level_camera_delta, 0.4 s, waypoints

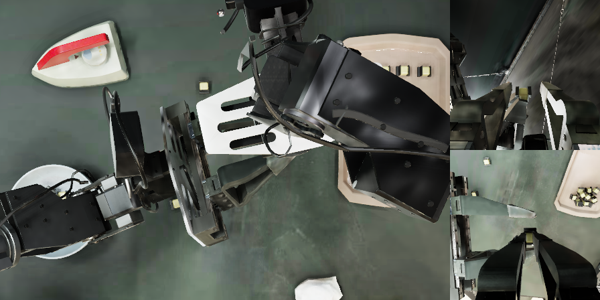R 58 592 62, 0 100 0, 98 0 22, 12. L 55 613 55, 89 -28 36, -20 47 86, 42. Camera 861, 0 100 7, 100 0 0

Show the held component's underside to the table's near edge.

R500500500500500500488 L500497500500500499499
